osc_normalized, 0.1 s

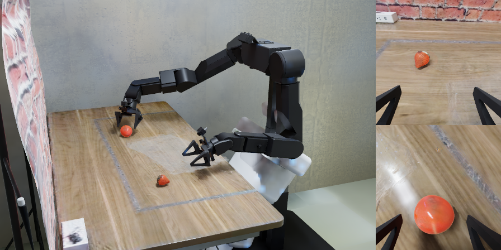R 597 -309 54, 35 49 -80, 83 -56 2, 89. L 450 223 75, 94 -2 -33, -2 -100 1, 99. Camera 984 1688 792, -32 -88 -34, -94 34 0

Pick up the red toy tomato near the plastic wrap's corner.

[0.009, 0.019, -0.028, -0.002, 0.003, 0.000, -0.78, 0.000, 0.000, 0.000, 0.000, 0.000, 0.000, -0.99]
